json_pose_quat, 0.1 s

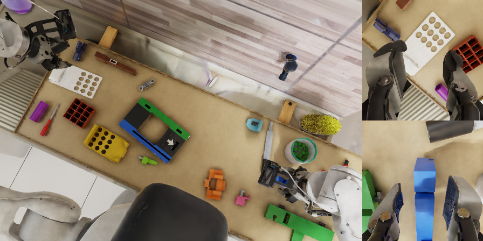R 334 -270 65, 0 25 -97, 100 -1 -1, 47. L 388 442 208, 29 -30 -91, -71 -70 0, 38. Camera 189 1 1060, 19 8 -98, 40 -91 0
{"right": {"position": [0.334, -0.270, 0.065], "rotation": [0.092, -0.707, -0.696, -0.089], "gripper": 0.047}, "left": {"position": [0.388, 0.442, 0.208], "rotation": [0.082, 0.902, -0.376, 0.197], "gripper": 0.038}}

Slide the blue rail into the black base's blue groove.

{"right": {"rotation": [0.092, -0.710, -0.693, -0.089], "gripper": 0.003}, "left": {"rotation": [0.081, 0.902, -0.377, 0.197], "gripper": 0.039}}
